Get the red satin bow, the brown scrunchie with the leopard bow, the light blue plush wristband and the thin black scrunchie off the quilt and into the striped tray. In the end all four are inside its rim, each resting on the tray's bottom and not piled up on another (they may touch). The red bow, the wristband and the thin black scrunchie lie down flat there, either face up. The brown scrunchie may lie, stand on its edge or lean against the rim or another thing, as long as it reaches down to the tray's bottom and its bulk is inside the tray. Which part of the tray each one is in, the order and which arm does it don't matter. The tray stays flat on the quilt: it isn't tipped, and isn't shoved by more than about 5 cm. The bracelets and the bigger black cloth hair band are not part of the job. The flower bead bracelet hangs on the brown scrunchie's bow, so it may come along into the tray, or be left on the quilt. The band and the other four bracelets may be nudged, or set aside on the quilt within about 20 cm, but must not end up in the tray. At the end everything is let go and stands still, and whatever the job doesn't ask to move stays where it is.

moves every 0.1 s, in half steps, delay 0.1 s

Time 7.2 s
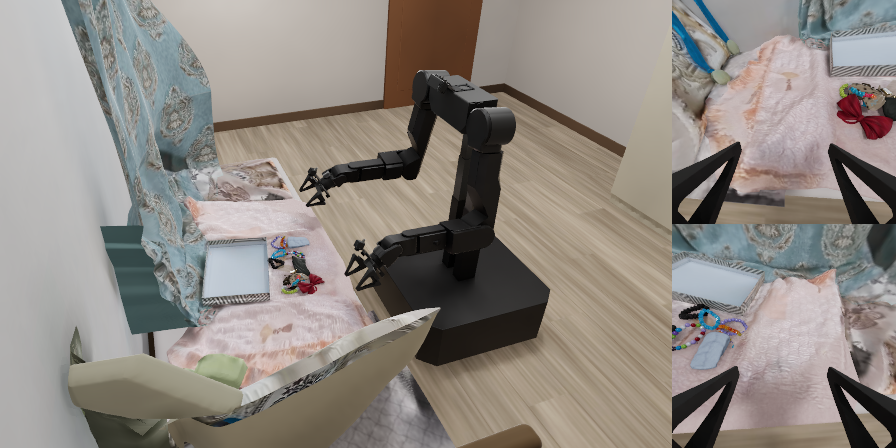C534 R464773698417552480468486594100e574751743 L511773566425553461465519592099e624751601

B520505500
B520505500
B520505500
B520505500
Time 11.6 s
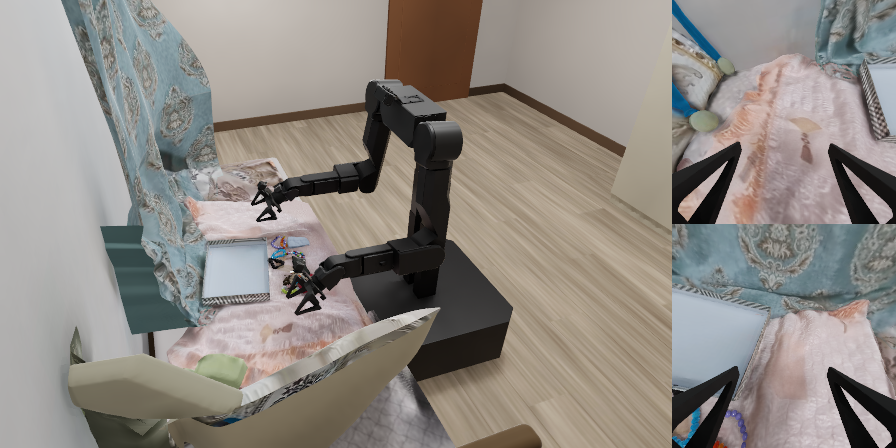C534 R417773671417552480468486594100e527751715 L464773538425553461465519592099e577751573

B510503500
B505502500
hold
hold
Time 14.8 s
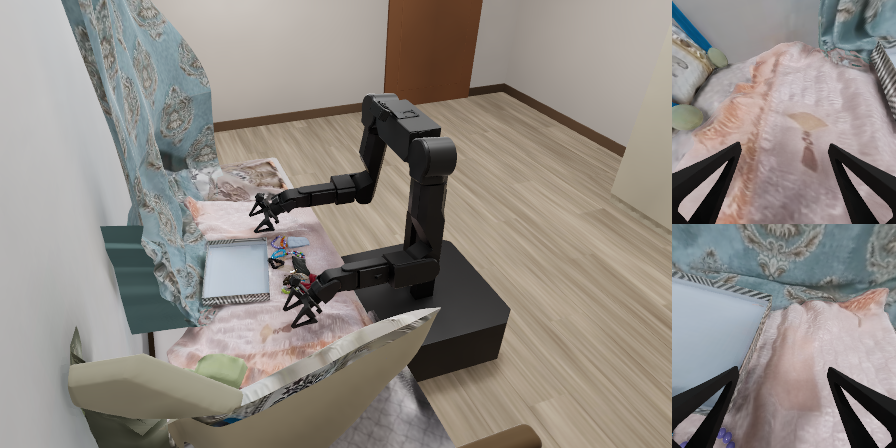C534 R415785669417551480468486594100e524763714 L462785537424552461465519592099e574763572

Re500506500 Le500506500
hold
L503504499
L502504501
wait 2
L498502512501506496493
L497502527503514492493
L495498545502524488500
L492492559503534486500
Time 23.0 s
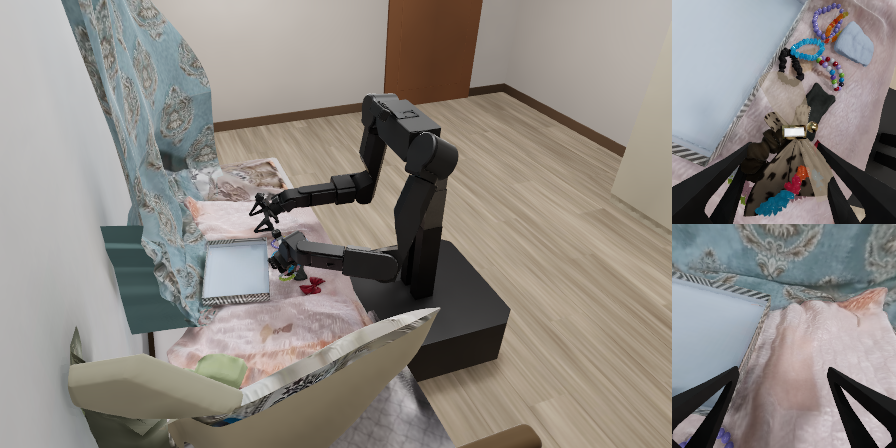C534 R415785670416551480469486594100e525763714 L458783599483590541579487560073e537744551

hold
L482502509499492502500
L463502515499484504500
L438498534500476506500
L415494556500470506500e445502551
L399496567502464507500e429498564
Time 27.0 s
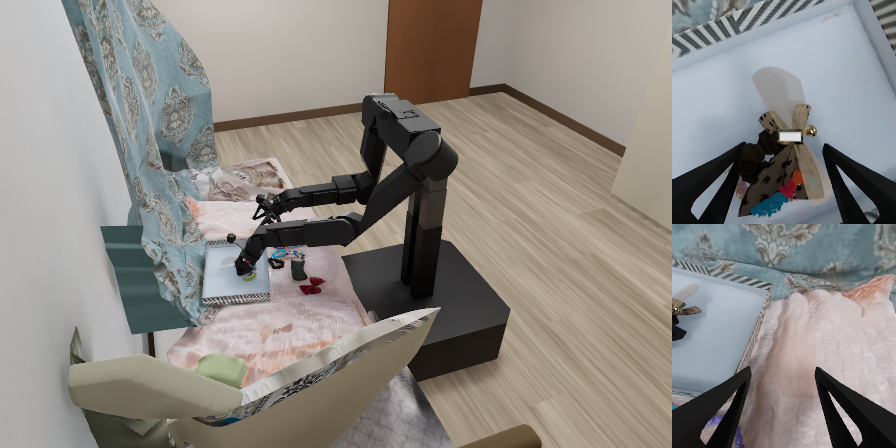C534 R419788670422560483469487594072e527764713 L413797616456589512526501597086e506735584

R597484463498506468500 L509420486504488508495
R607482459500506464500 L541440461502474505495
R610478457498506463500 L585482449505462504492e587574456
R612482456498508463500 L607500447505454504492e599578464
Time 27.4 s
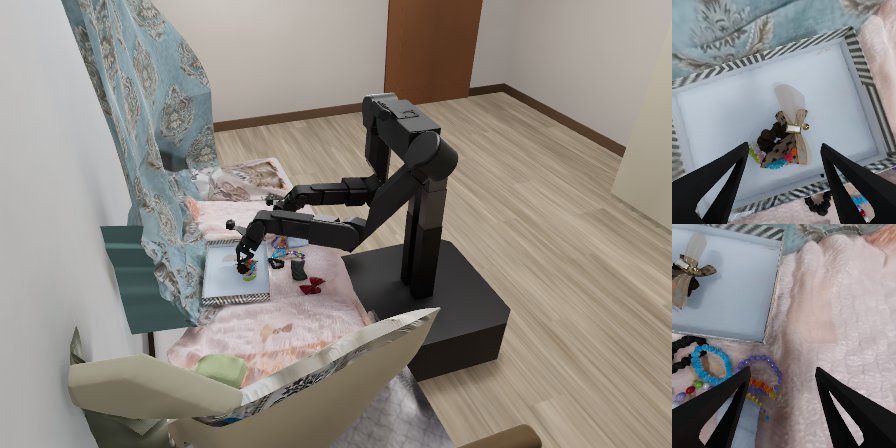C534 R439788665441580489473494596073e535766707 L417784614453588505513500599080e511739581

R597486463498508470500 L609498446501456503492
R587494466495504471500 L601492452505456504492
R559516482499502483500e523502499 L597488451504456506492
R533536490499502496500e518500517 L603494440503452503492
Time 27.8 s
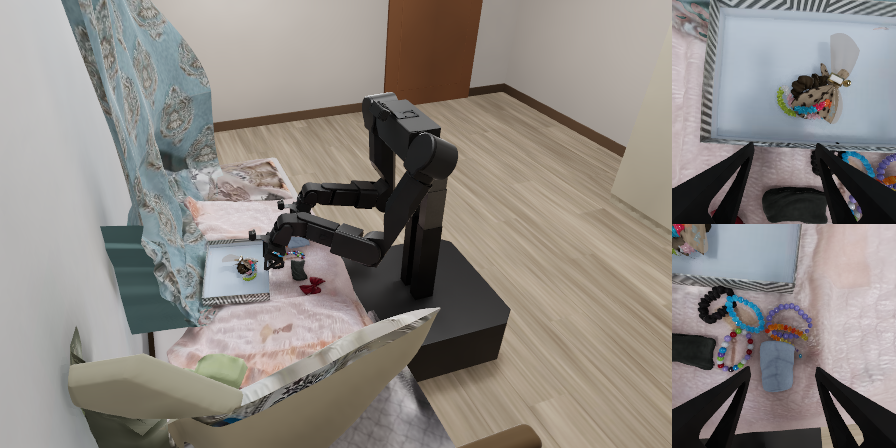C534 R458787659462592491478500597073e543767700 L438785604454588490478500597068e529752578

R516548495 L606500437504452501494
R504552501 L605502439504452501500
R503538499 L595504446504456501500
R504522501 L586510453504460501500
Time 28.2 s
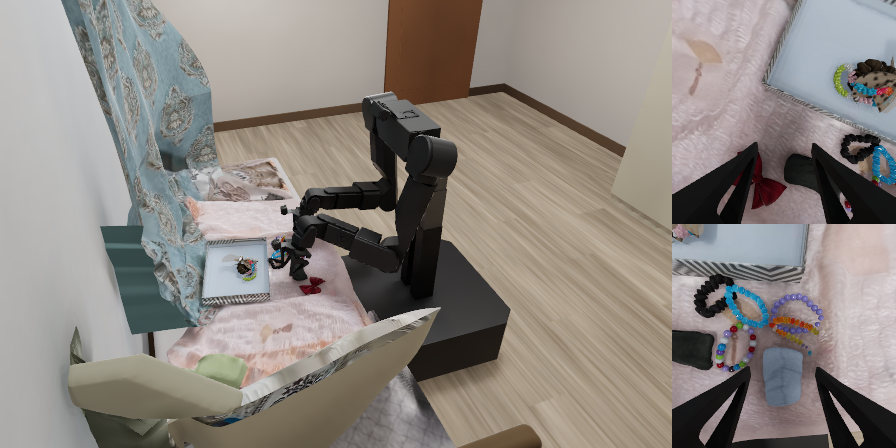C534 R460793658461592491478501598073e545767701 L458784593460589476445498583060e544759579

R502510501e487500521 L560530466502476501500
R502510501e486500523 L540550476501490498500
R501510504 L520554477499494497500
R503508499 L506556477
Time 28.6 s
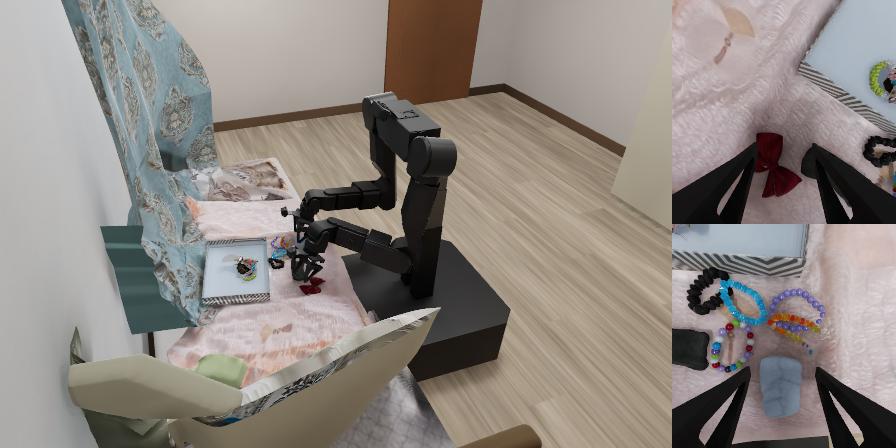C534 R461794658462592491478500598073e544766703 L468789589462588472434495575060e553763581

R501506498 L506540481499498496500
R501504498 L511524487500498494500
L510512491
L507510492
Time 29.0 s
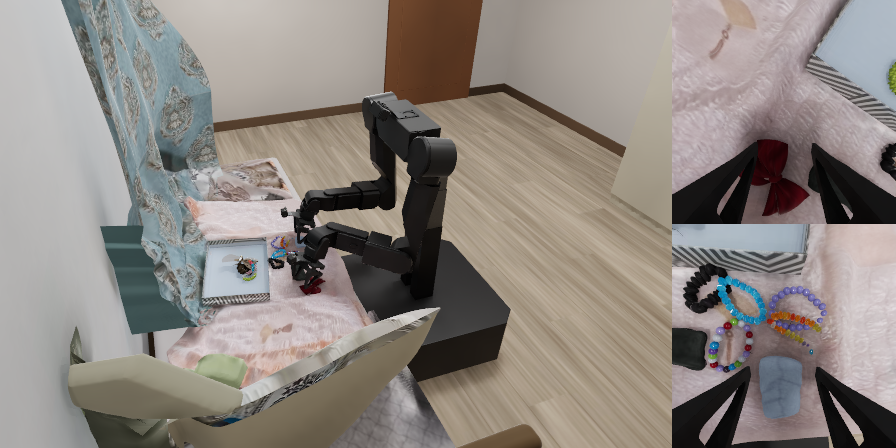C534 R461795658463593491478501598073e544766703 L467794588463588471433496574060e554763581

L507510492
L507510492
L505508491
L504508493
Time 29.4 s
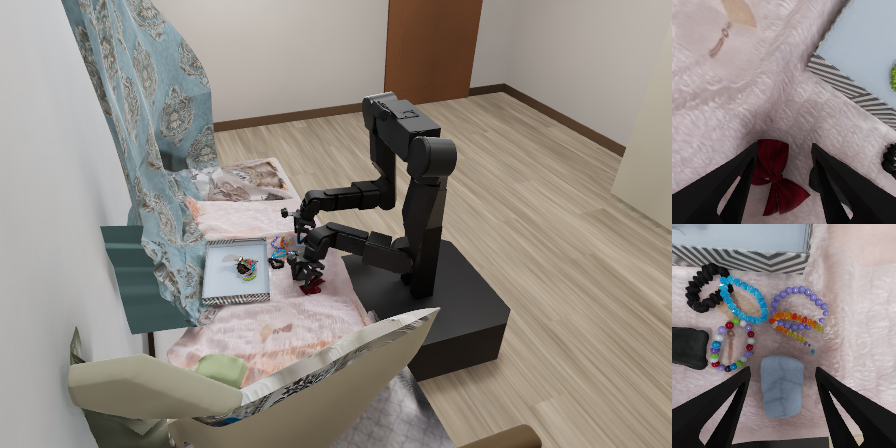C534 R461795658463592491478501598073e544766703 L468794587463588471433496574060e554763581

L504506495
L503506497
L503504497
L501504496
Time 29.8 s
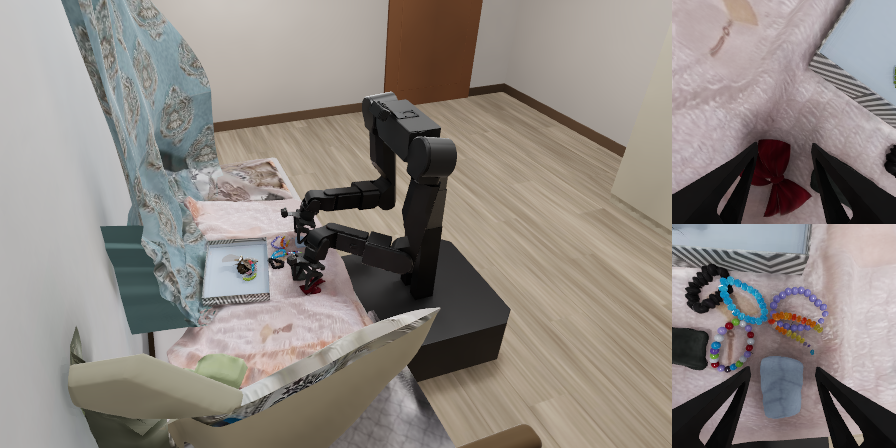C534 R461795658463592491478501598073e543766704 L468795587464589471433497574060e554763581

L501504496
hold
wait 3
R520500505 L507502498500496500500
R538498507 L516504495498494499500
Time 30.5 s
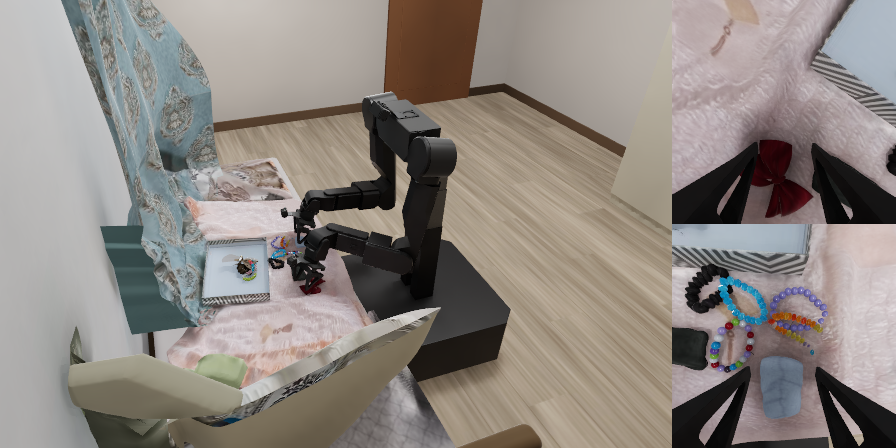C534 R461795658463592491478501598073e544766704 L468795587464589471432497573060e554763581

R547502510 L513510498
R547502512 L506514502
R525506506e521498520 L499514502
R511512504e507498517 L499518502
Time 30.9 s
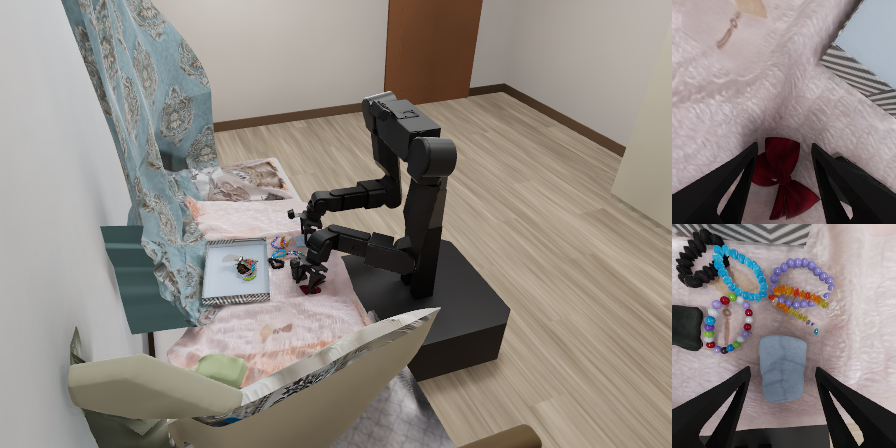C534 R468797659465593491478501598073e549766706 L470797586465588469431498572060e556764582

R505518504 L501520504
R508524503 L498520506
R510532501 L497520509
R510536501 L495520509
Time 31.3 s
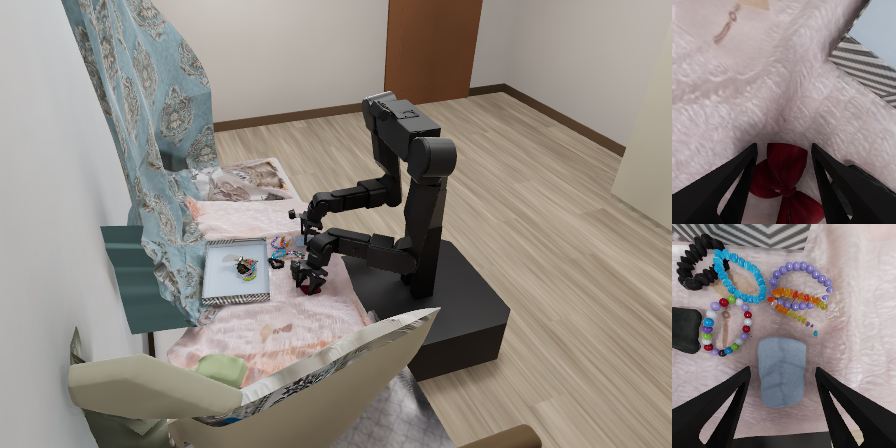C534 R467798659461592491478501598073e549766708 L471801584465588468430498572060e557764582

R509526503501500496495 L495512513503500499495e491500501
R509516503499500496495 L495502515504500499495e489500501
R508508503499500497492 L492500516502502501492
R507506504501500498492 L492500516502504501492
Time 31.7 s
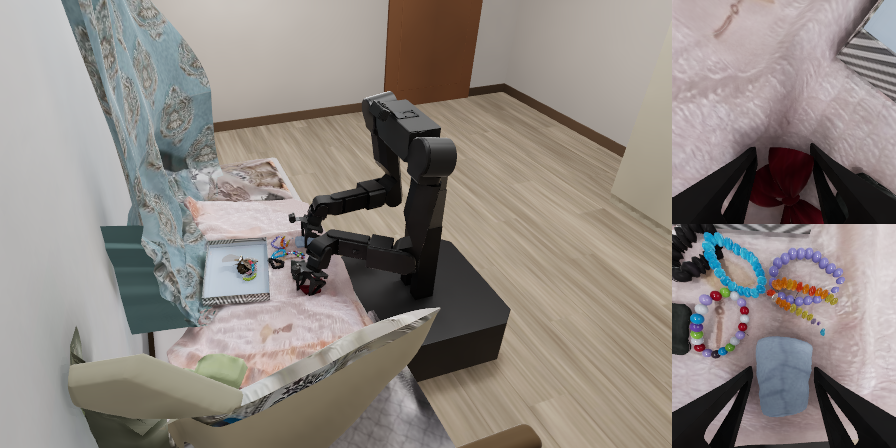C534 R468802658463592490478501597067e549765708 L471802583466588468429498570055e557764582

R507506504503500499492 L492500516502504501492
R504506506503500499492 L492500516502504501492
R505506504501500498492 L492500516502504501492
R505506504501500498492 L492500516502504501492
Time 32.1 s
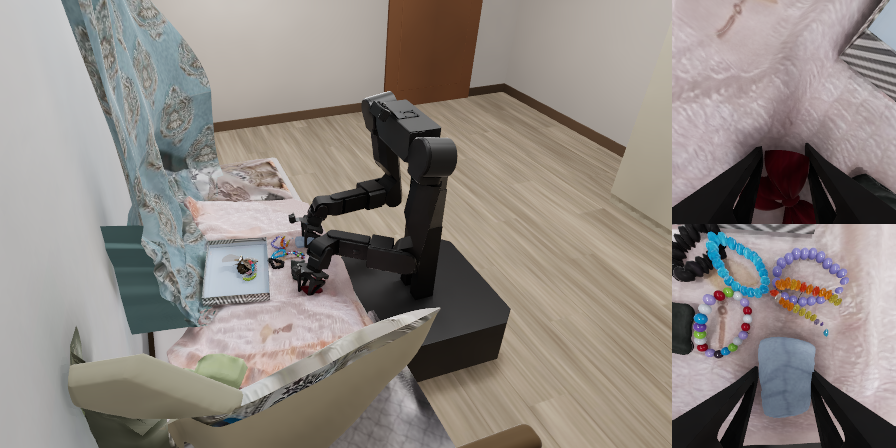C534 R468802658463592490477501597053e549765708 L471802583466588468428498570044e557764582

R503504503502500501492 L493500514502502501492
R502504501500500500492 L493500514502502501492
R502504501500500500492 L494502513500504500492
R500502500500500500492 L494502513500504500492
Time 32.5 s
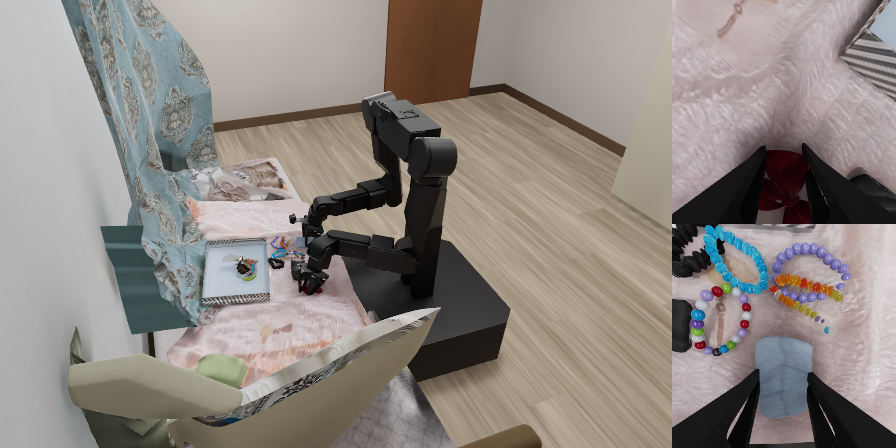C534 R469802658463593490477501597046e550765708 L471802583466588468428498570038e557764582

R500502500500500500495 L495502513500504500495
R500502500500500500495 L495502513500504500506
R496488499500500500506 L490486509
R492474497 L488474504
